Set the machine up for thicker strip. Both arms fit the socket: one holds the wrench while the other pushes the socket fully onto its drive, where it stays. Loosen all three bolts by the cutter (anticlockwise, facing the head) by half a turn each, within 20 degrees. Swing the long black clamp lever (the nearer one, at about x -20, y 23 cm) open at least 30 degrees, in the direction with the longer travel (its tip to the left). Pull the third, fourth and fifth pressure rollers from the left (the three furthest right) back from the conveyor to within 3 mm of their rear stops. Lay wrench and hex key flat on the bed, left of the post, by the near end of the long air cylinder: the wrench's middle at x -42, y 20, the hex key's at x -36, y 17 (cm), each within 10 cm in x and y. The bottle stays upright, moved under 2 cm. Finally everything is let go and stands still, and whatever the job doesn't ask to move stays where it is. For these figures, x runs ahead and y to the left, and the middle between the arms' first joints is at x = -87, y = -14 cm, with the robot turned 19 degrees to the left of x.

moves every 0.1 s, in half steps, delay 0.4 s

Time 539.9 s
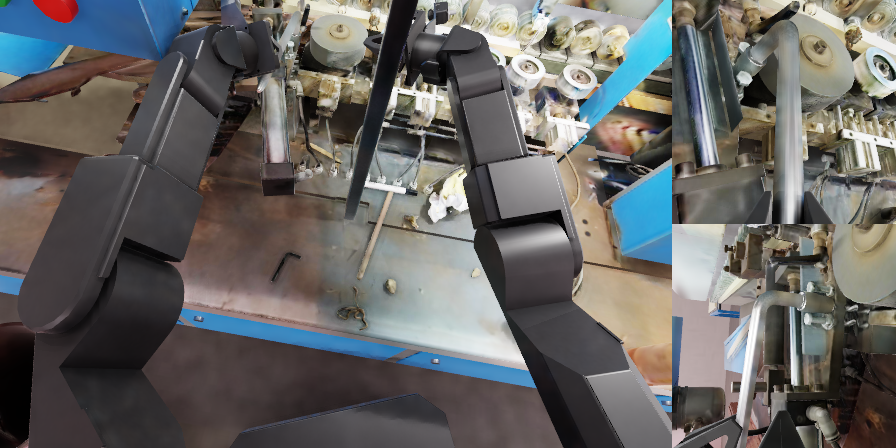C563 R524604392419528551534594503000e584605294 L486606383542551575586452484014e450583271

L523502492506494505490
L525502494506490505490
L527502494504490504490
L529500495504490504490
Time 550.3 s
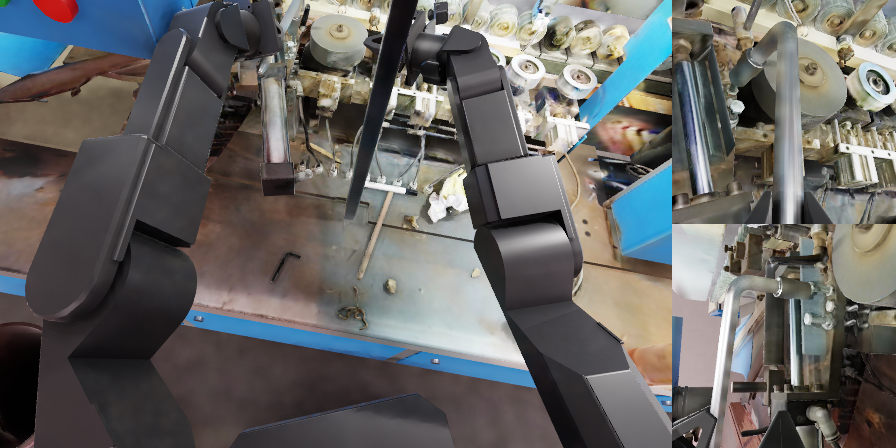C563 R524604392419528551534594503000e584605294 L487599385540551576588457482014e455577272

L498494500
L498494500
L496494500
L496496500
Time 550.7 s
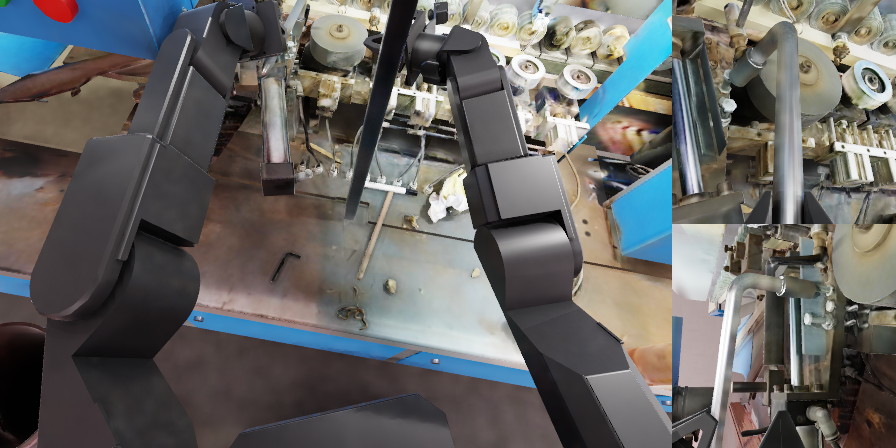C563 R524604392419528551534594503000e584605294 L488599385541551575588457481014e455577272

L498496500
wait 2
L500500502
L500502504
L498506504500498502490
L495510506
L502512502
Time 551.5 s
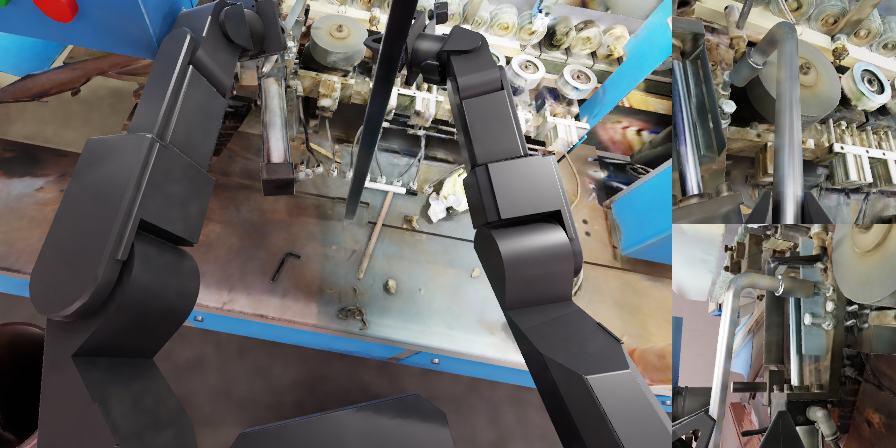C563 R524604392419528551534594503000e584605294 L488599385541551576588457481014e455577272

L502514502
L502516502
L500518502
L500518502
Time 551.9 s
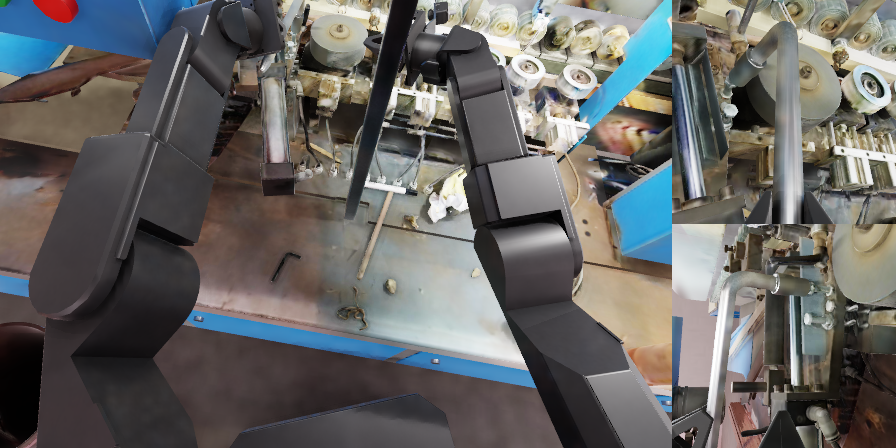C563 R524604392419528551534594503000e584605294 L488598386541550576588457481014e455577272

L500516500
L500518500
L498518500
L494520501
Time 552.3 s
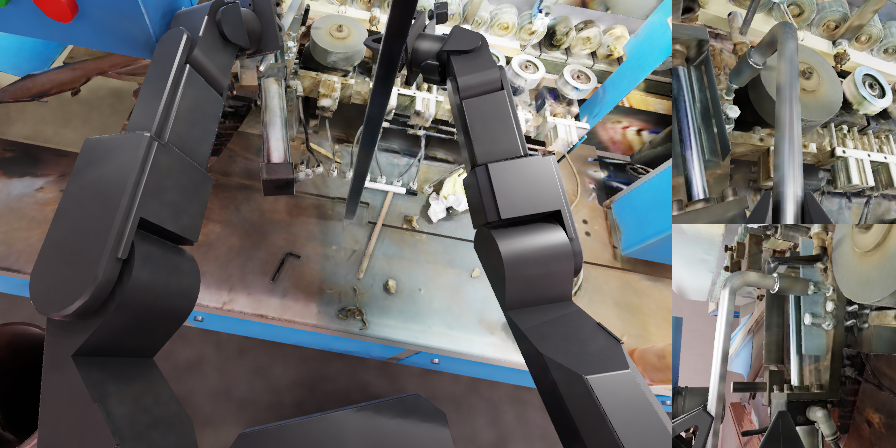C563 R524604392419528551534594503000e584605294 L487599386541550576588457481014e456577272

L494520501
L494520503
L496520502
L500518502
L500516500
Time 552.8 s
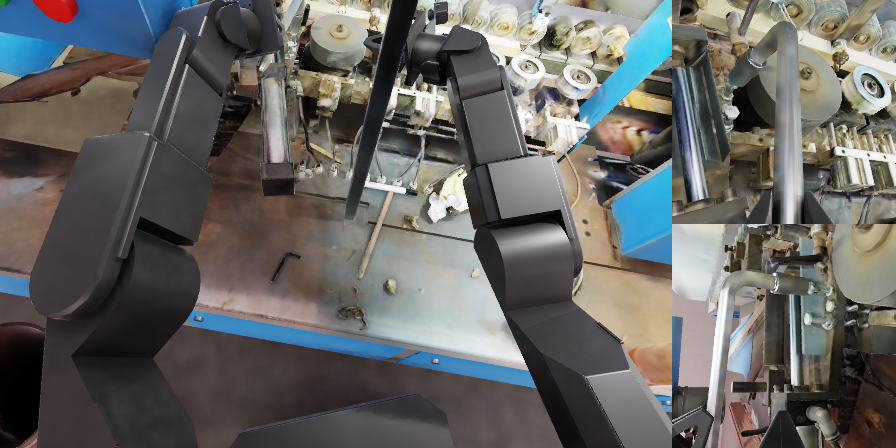C563 R524604392419528551534594503000e584605294 L487598386541550576588457480014e456577272

L500516500
L500514500
L502514500
L502512500
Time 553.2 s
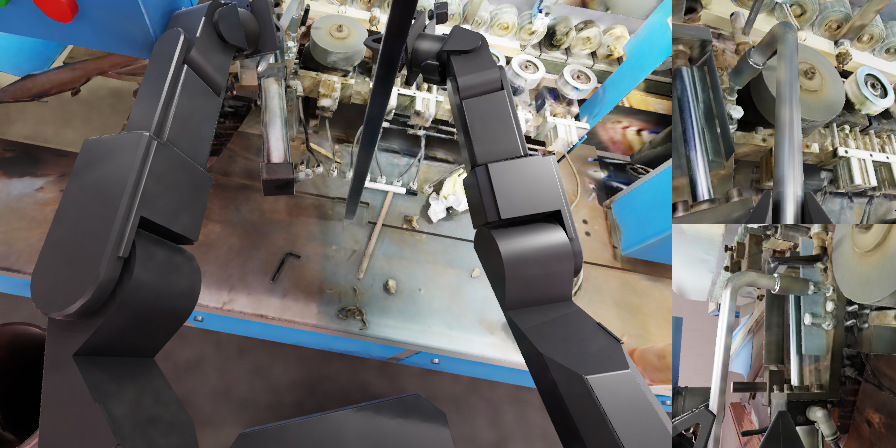C563 R524604392419528551534594503000e584605294 L486599386541550576588457481014e456577273

L500510498
L500510498
L498506500
hold
L498494500
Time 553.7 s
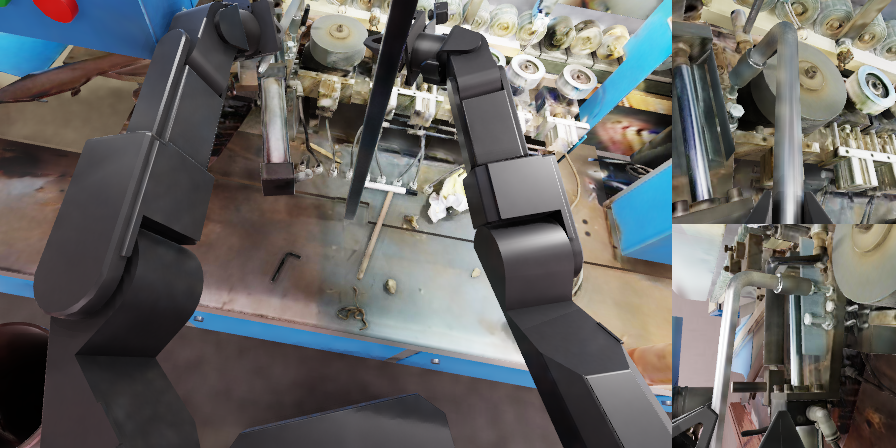C563 R524604392419528551534594503000e584605294 L487600386541550576588456481014e456577273

L500494500
L502496500
L506496499502498500490
L512496497502494500490
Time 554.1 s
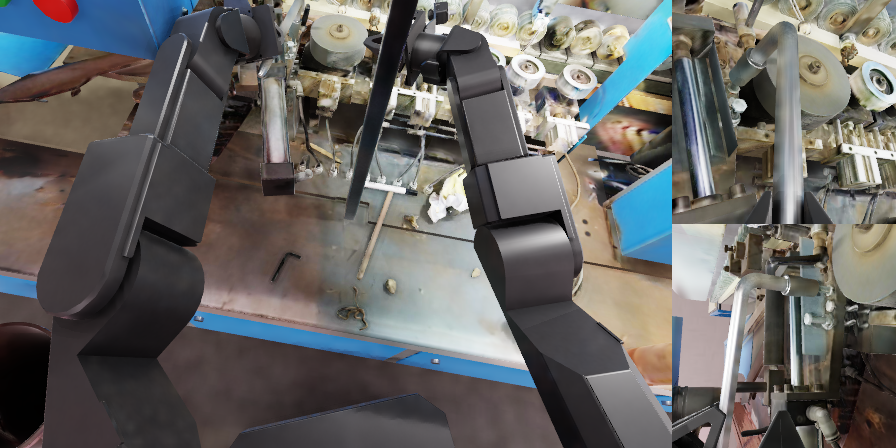C563 R524604392419528551534594503000e584605294 L487601386541551576588456482014e456578273

L518498496504492498490
L517502493506490497490
L519504494506490497490
L517500493504494498490
L516500495504492496490
L520500496505486492490
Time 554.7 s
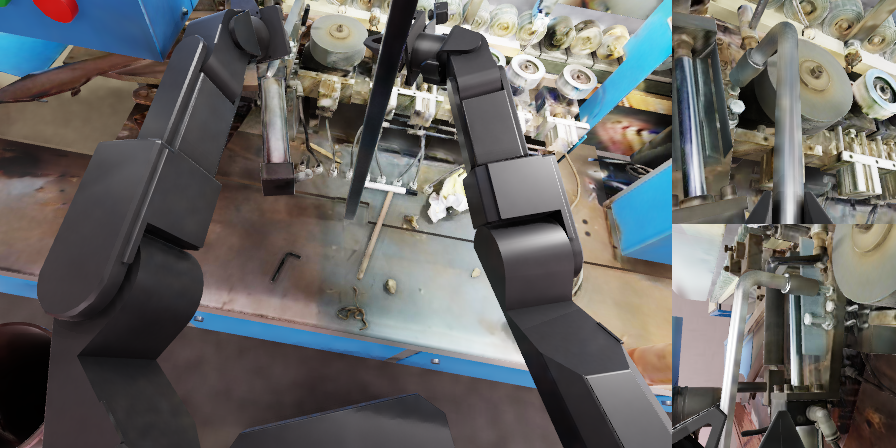C563 R524604392419528551534594503000e584605294 L489602386536550579589456488014e456579273

L521500494505488492490
L520500496505488490490
L522500498505484488490
L522500498503486490490
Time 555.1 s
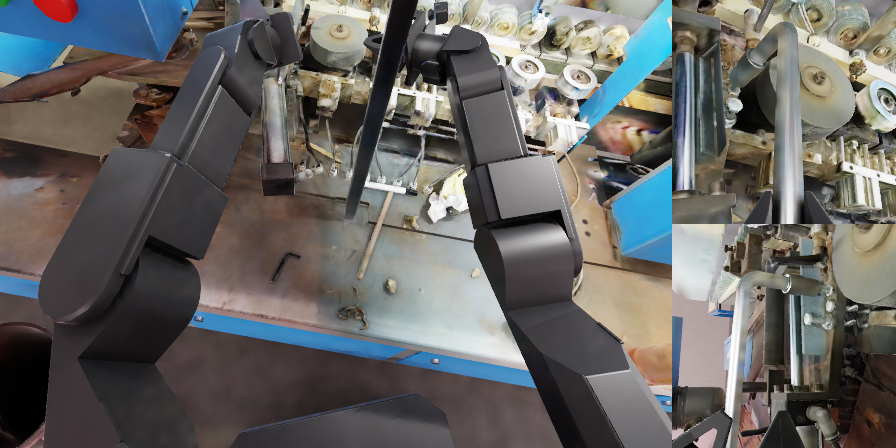C563 R524604392419528551534594503000e584605294 L491602386529548583589455494014e455582272

L524500498503486488490
L526500498503484486490
L526500498503488486490
L526498500503486486490
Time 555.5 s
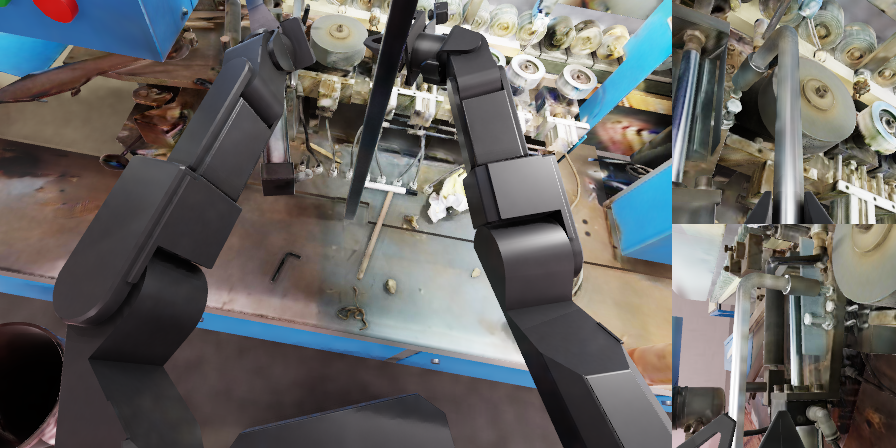C563 R524604392419528551534594503000e584605294 L493603386521545587588452503014e456585273

L528498501502482482490
L530498501501486486490
L528496503501486484490
L530496505502482480490
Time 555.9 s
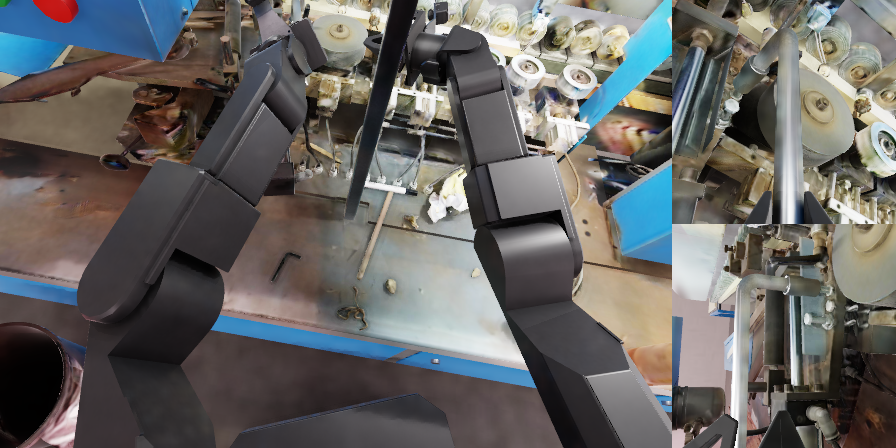C563 R524604392419528551534594503000e584605294 L496603386513541590584447513014e459588274

L526496504499488484490
L524494506499490484490
L524490506500486482490
L526488504501490486490
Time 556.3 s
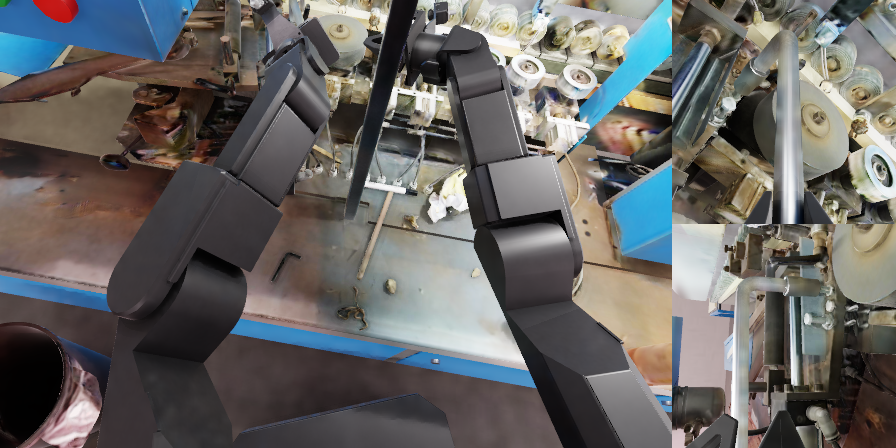C563 R524604392419528551534594503000e584605294 L498603387503539592576440523014e465589275

L522488506499492486490
L524486506499488484490
L526484506499488486490
L522486506499492488490
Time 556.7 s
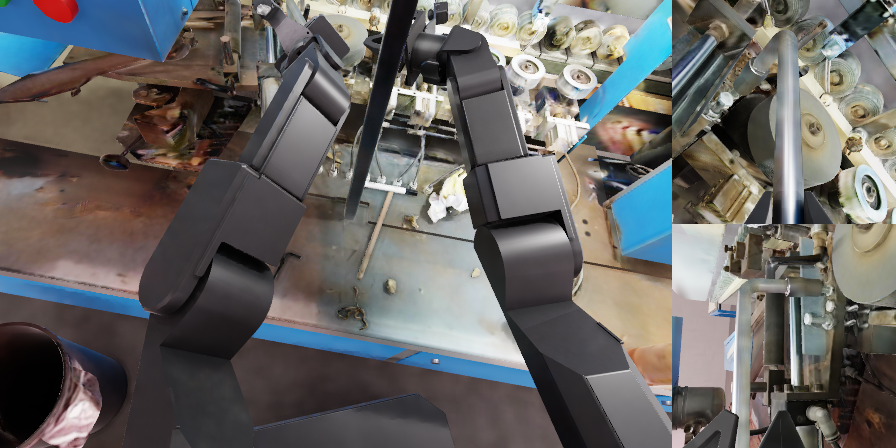C563 R524604392419528551534594503000e584605294 L500603388496539592568433531014e471589276

L518486506501496490490
L518488504501496492490
L516490501503500494490
L514490501
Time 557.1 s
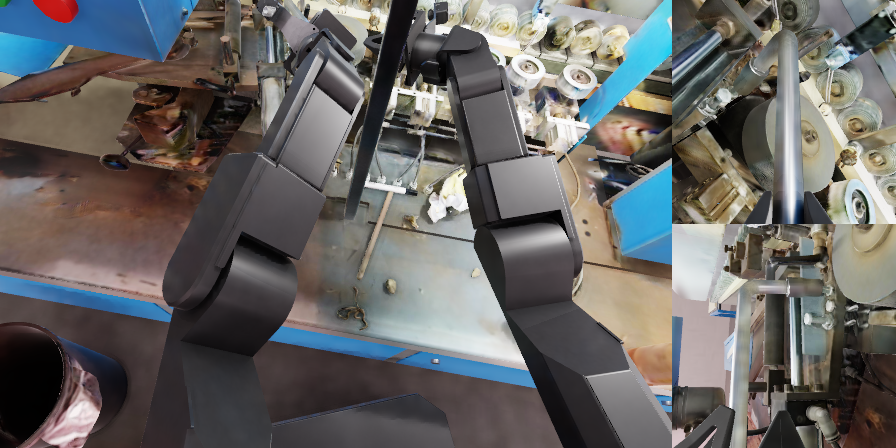C563 R524604392419528551534594503000e584605294 L502602389491541591560429538014e477587277

L514490501
L514490501
L514490501
L512490499
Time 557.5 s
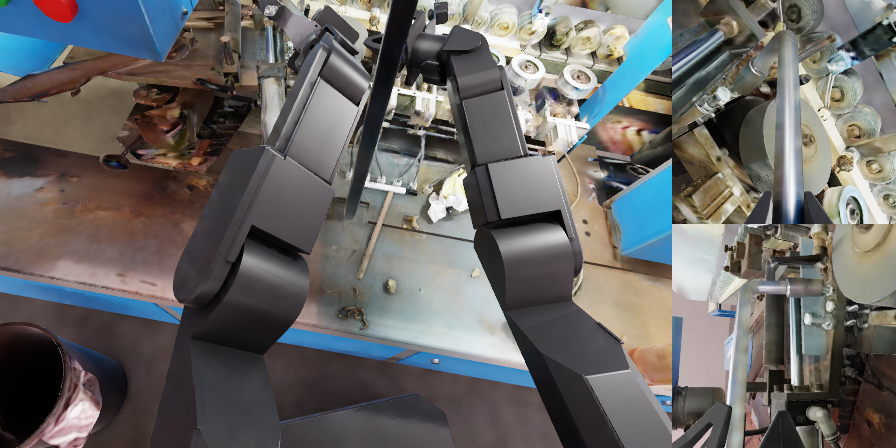C563 R524604392419528551534594503000e584605294 L502601389489541590556428540014e479585277

L512490499
L512490499
L510492501
L506492501502506500490
L504492498502508502490
L498492498502506504490
L500492498504506504490
L498492498503506506490
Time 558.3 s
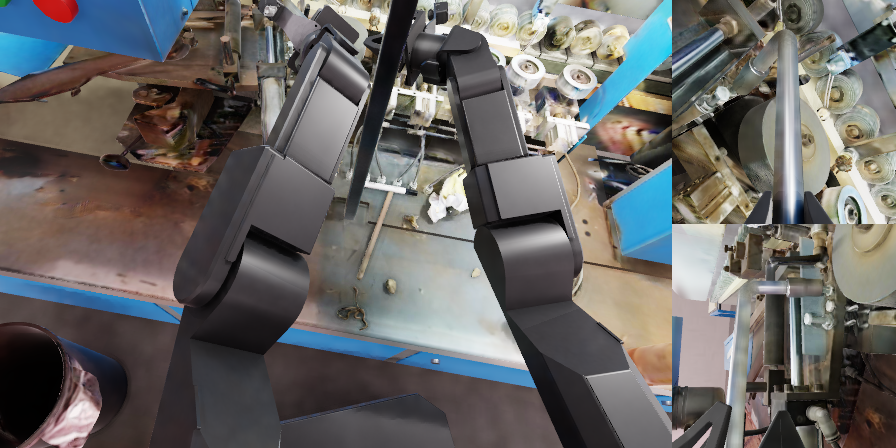C563 R524604392419528551534594503000e584605294 L502601389490541590556427540014e479586277

L496492498503506506490
L498492500503504506490
L498488500503504508490
L500484502503502510490e496478500
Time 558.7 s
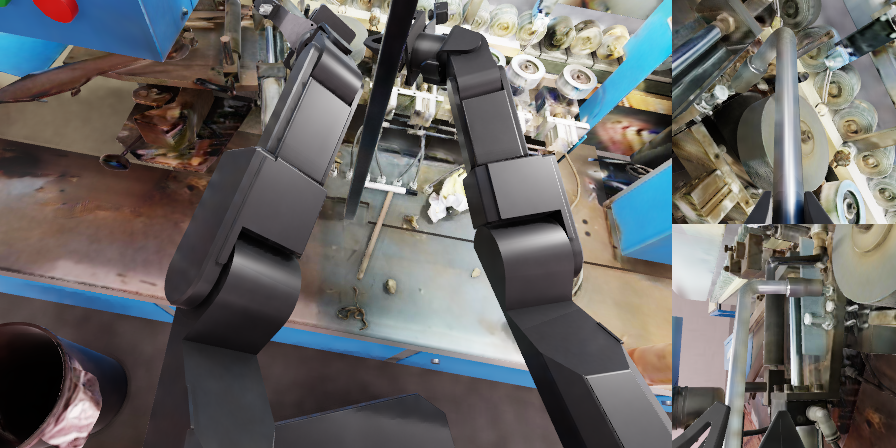C563 R524604392419528551534594503000e584605294 L502601389493542591557427538014e477586277

L500478502503502510490e500472500
L498470502501502512490
L500468502501500510490
L502468502501498512490
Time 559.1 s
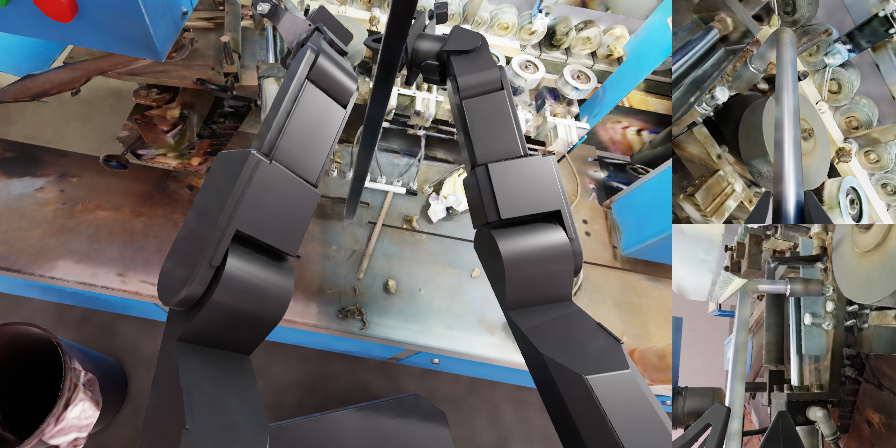C563 R524604392419528551534594503000e584605294 L501601389494542591559428537014e475586277

L506472503501498512490
L502482502499498514490
L478500502497494512490
L466506503497490508490
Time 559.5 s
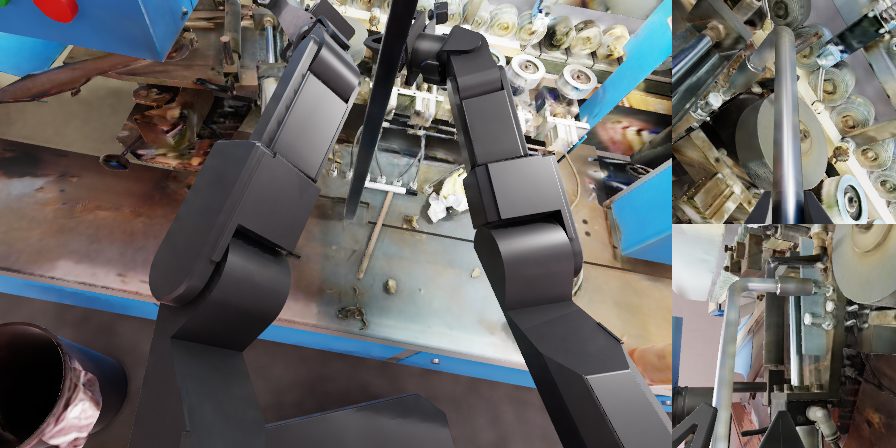C563 R524604392419528551534594503000e584605294 L502598389495542591562430536014e476582277

L466508503499490508490
L468508503499492508490
L470508501497492506490
L470510501497492506490
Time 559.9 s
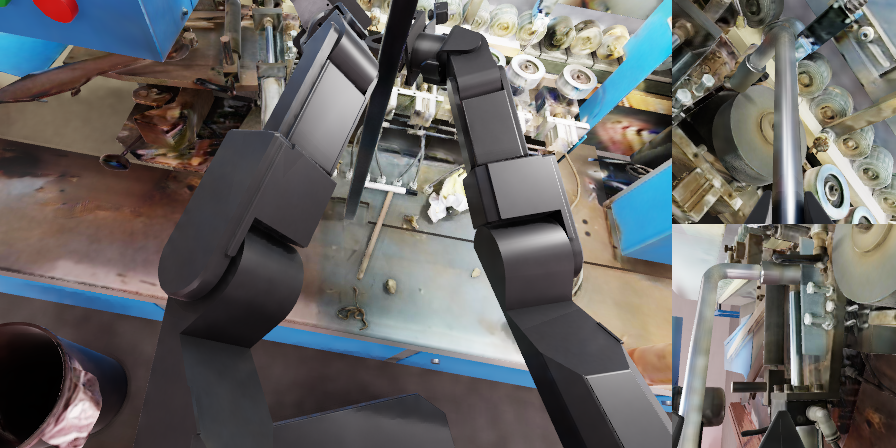C563 R524604392419528551534594503000e584605294 L507593389496541591566432533014e479578277

L474508502498494504490
L480504502
L488502501
L490500501
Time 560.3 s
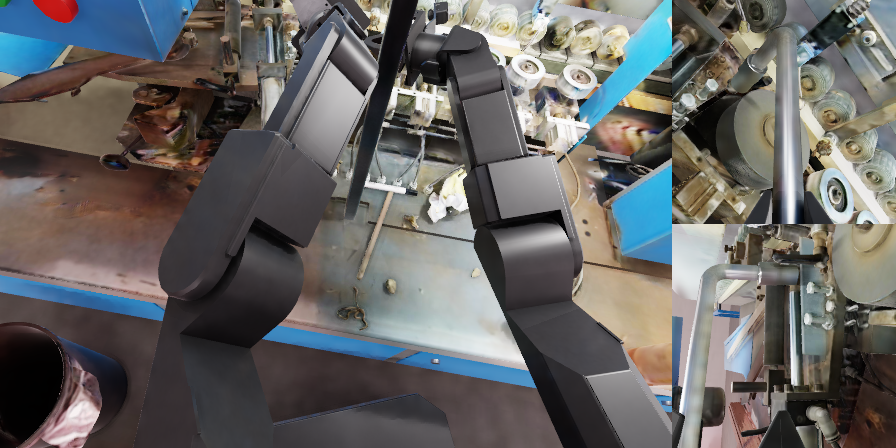C563 R524604392419528551534594503000e584605294 L506594389495541591566433534014e479578277

L490498501
L492498501
L494500501
L494500499
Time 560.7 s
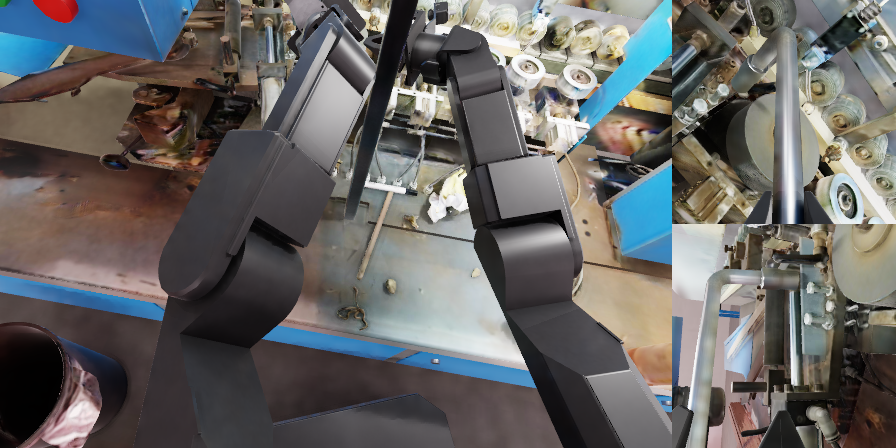C563 R524604392419528551534594503000e584605294 L504595389493542591566434536014e479578277

L496502500
L498500500
hold
L506500501
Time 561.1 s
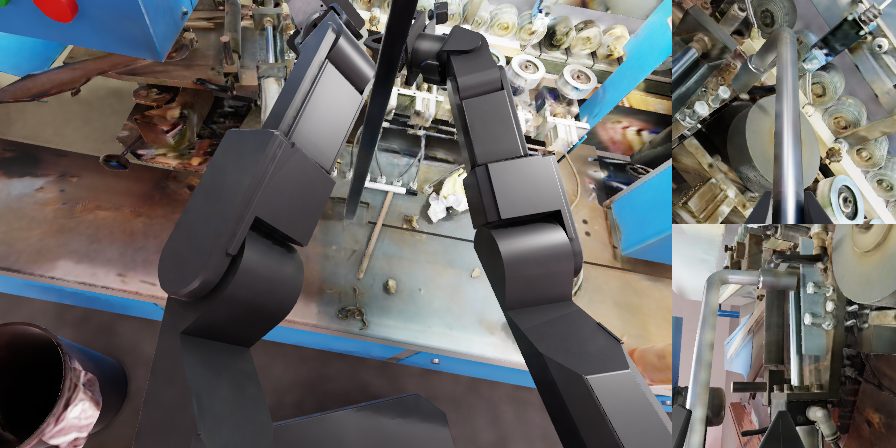C563 R524604392419528551534594503000e584605294 L503594389492542591566434536014e479578277

L504500500
L504500500
hold
hold
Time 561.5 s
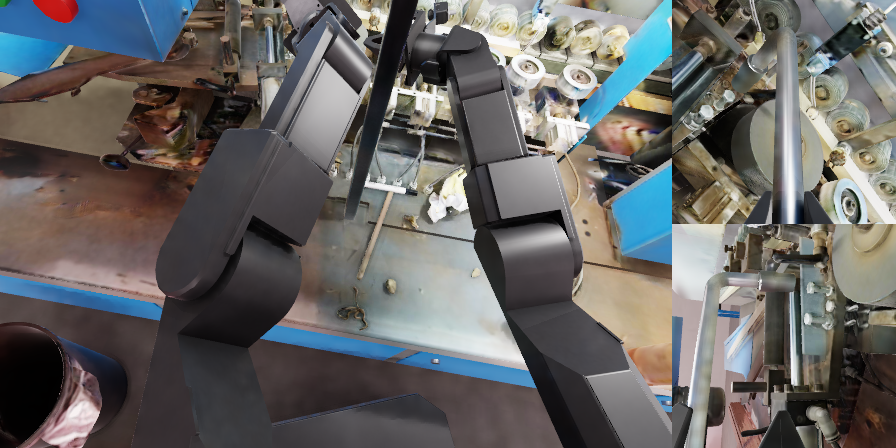C563 R524604392419528551534594503000e584605294 L502594389492542591566434536014e478578277

L504502498
R526498484509498491500 L497488484500504500490
R551496468516494483500 L493474469500510500490
R557494467520494484500 L491468471504514500490
R571500470520498482500 L488474459504512502490
R562496461524494480500 L497486440500512502490
R549496464522492482500 L509492443502514500490
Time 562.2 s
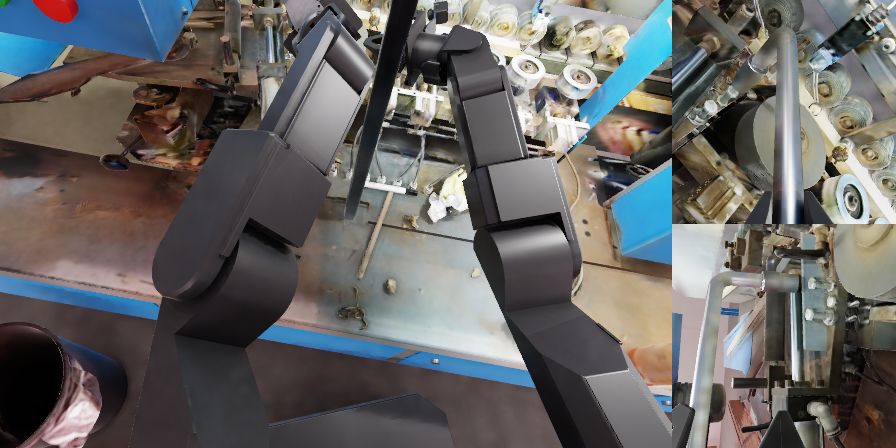C563 R524603390418529550536593506000e586607294 L502594387493543590567435536014e476579277

R551502466518494484500 L510490439502516502490
R547502464518494482500 L508494428500514502490
R550506462520494482500 L505496424500514504490
R548510460520494482514 L503498424500514502490
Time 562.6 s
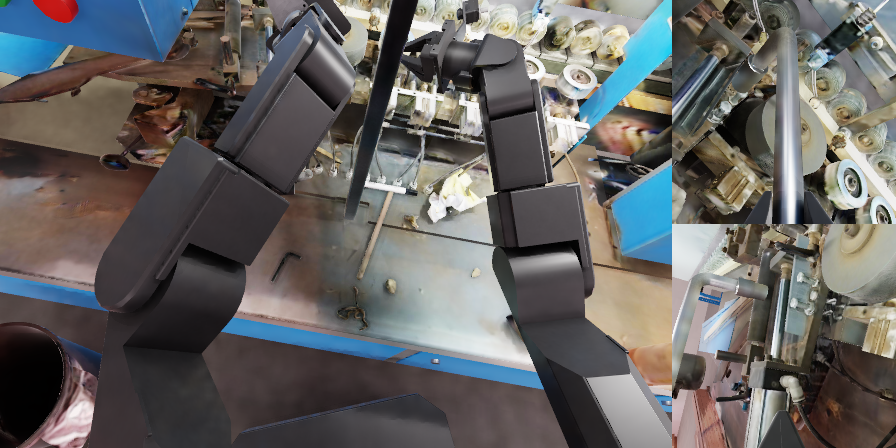C563 R536601384419531550545587520000e596615290 L498589379497542590570437532014e463582275

R542512456518494480506 L503496422502514504490
R536512455518494482500 L505498422500514502490
R530512453520494482500e539532469 L503500422500514502490
R529516448520494480505 L501498422500514502490
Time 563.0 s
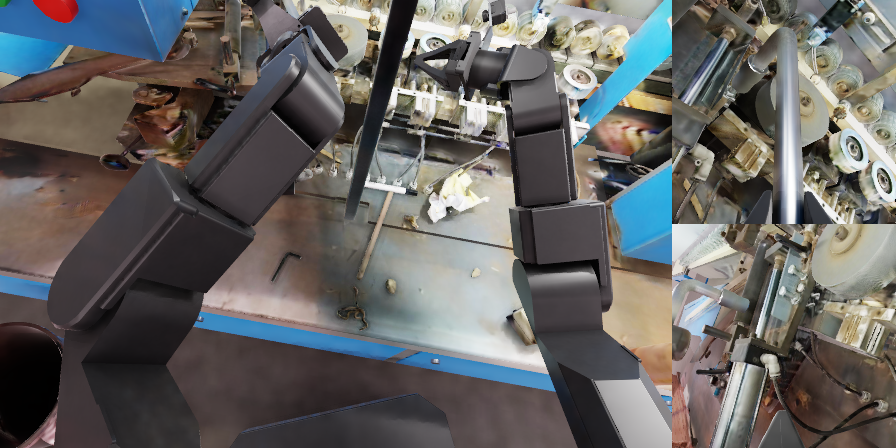C563 R546600378420533551553579532000e606619287 L498588366501543590575440528014e452586271

R525516448518494484506 L499500424500514502490
R527512450518494484507 L499500424500516502490
R525512448520494482505 L499502420498518500490
R521516448518494482500 L497500421500516500490e458520472
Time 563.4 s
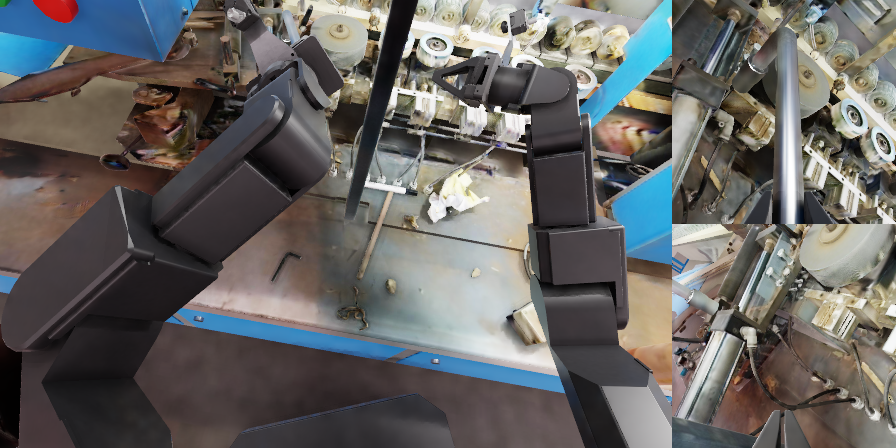C563 R552602370422536552560567544002e614623282 L498587352507544590578442522014e443587267

R521518446518494482500 L495498423500516498490e460522470
R519518445520494482500 L497494423502516496490
R519518445520494482500 L493492423502516496490
R517518445518492482508 L493496423502518496490
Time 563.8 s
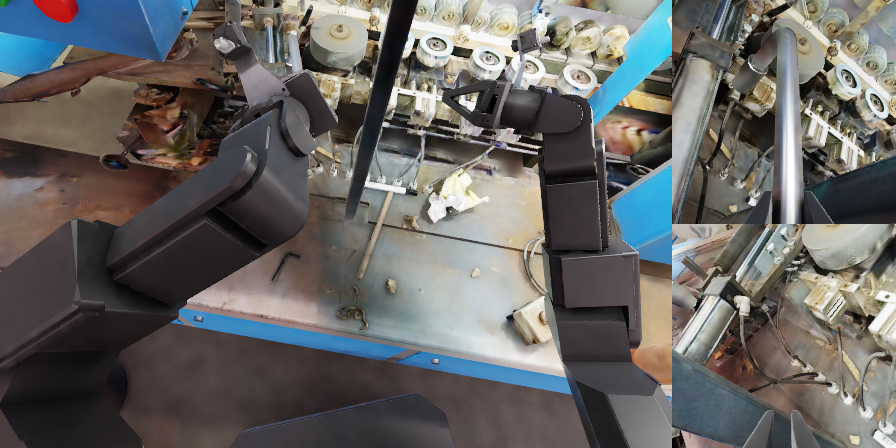C563 R556603361424538553564554554008e621628276 L498588338515545588582444515014e434588262

R517512443520492480508 L493500421502520496490
R514508451518496484505 L492500433502518496490
R503508446520494482505 L489506445504520496490
R491506439524490478505 L486514453507524495490
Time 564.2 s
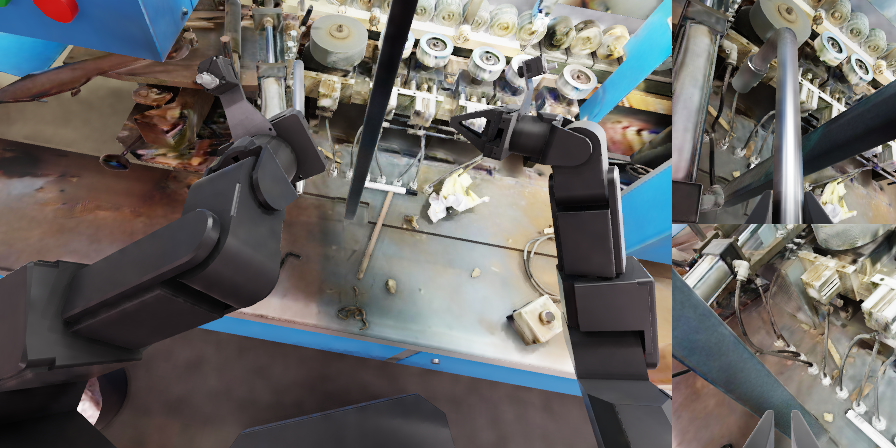C563 R559607351426541553567539563009e629631269 L497587324524545586583444506014e427591257

R471498437524490478507 L475532464507526493490
R457492442522490478505 L470538477509526493490
R434486450518488482508 L468542493507520495490
R427478459517490485506 L467536507507516495490
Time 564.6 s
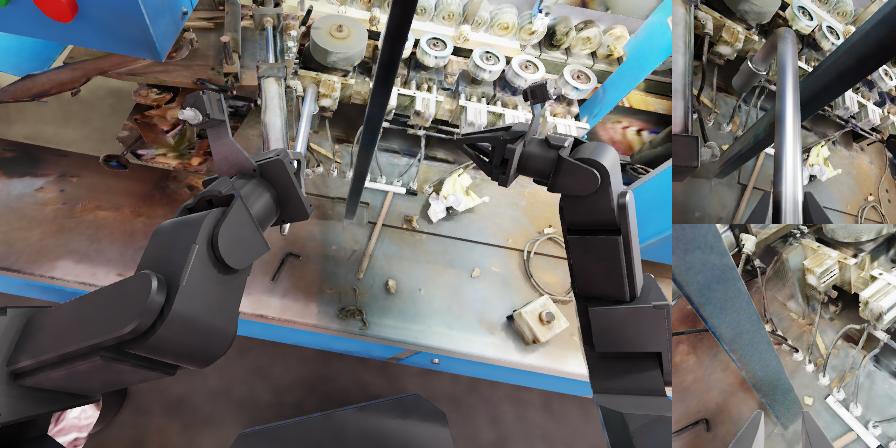C563 R561607342429542556568522570018e634631264 L498587312539541582582444490014e419594248

R424466469517490491500 L469526515507512493490
R422460469517490491505 L464534521505510492490
R426464473515492489505 L464534523507512493490
R422462471515490489500 L462532523507510495490
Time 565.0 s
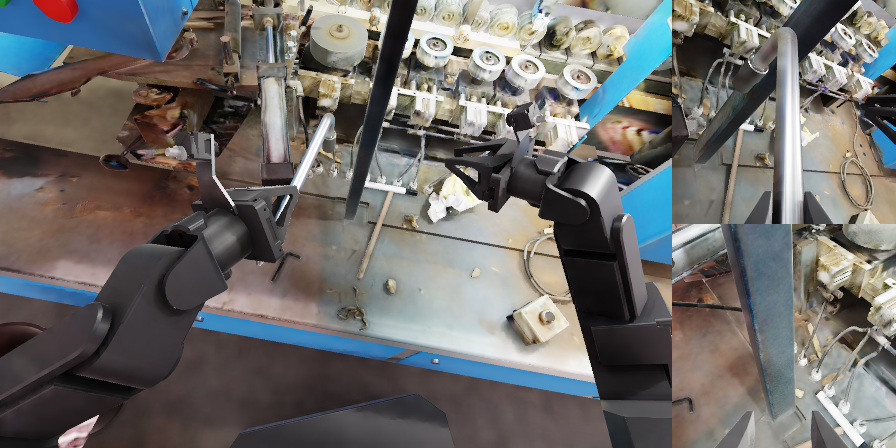C563 R554607334433545559567502574026e635631263 L497594306558534574575443467014e409602234

R422462471517492489505 L460534524505510494490
R424464471517492489505 L462532525507512493490
R424466469515490491500e458464542 L462532525505510492490
R454474480510494495500e481466528 L464522523
